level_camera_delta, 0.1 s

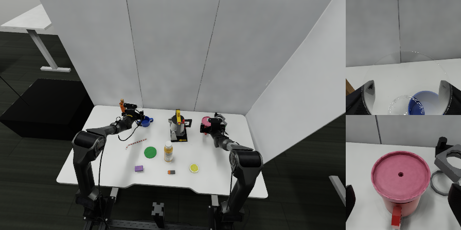R 268 815 591, -4 50 87, 100 -1 5, 100. L -212 791 669, 12 49 86, 99 1 -15, 69. Camera 938, 3 77 63, 100 -3 0

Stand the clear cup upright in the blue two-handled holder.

R500500500500500500501 L538503511499508498497
